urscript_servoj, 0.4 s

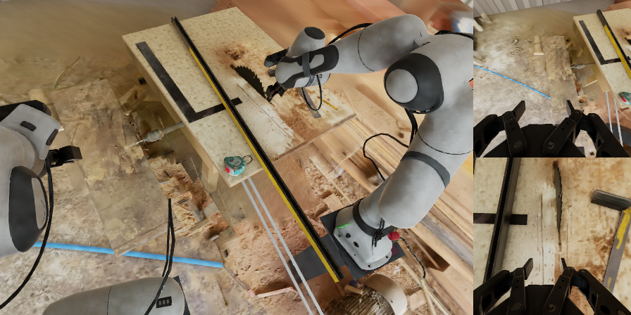R joints 23 17 -17 -128 15 153 -19, 587 -323 118, 17 5 -98, 21 -98 -2, 62. L joints -10 -67 19 -161 21 122 -5, 344 449 397, 47 1 -88, -1 -100 -1, 88. Camera -75 253 992, 43 -30 -85, -39 -91 12
servoj([0.4011, 0.2887, -0.2951, -2.2325, 0.2682, 2.6662, -0.3293]) # right
rq_move(77) # right
servoj([-0.1806, -1.1774, 0.3243, -2.8098, 0.3581, 2.1377, -0.0954]) # left
rq_move(1) # left

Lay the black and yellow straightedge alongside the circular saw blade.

servoj([0.5120, 0.3059, -0.2994, -2.2245, 0.2086, 2.7265, -0.1096]) # right
rq_move(0) # left
